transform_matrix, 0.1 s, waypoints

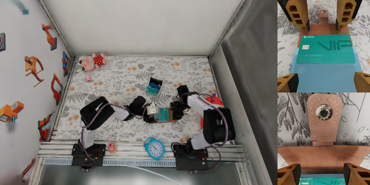R 237 -218 25, -1 30 -95, -100 -4 0, 53. L 227 -115 29, 5 -87 -49, -100 -4 -2, 66. Camera -118 -12 946, 48 2 -87, 2 -100 -1
right matrix: 0.037 -0.999 -0.013 0.237 -0.954 -0.039 0.297 -0.218 -0.297 0.002 -0.955 0.025; gripper: 0.053
left matrix: 0.002 -0.999 0.049 0.227 -0.492 -0.044 -0.869 -0.115 0.870 -0.022 -0.492 0.029; gripper: 0.066

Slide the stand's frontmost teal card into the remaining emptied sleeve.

right matrix: 0.035 -0.999 -0.025 0.234 -0.955 -0.041 0.295 -0.220 -0.296 0.014 -0.955 0.022; gripper: 0.052
left matrix: 0.001 -0.999 0.053 0.227 -0.495 -0.047 -0.868 -0.103 0.869 -0.026 -0.494 0.035
